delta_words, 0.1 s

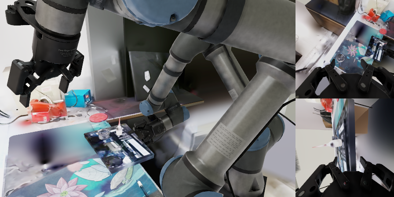R -80 596 947, -89 32 -33, 30 95 11, 79. L -223 176 448, -41 88 25, 52 0 85, 88. Camera 596, 0 37 93, 100 0 0

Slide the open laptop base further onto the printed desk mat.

R right 3 up 1 away 3 tipaway 4 ccw 1 tipright 10 open 7
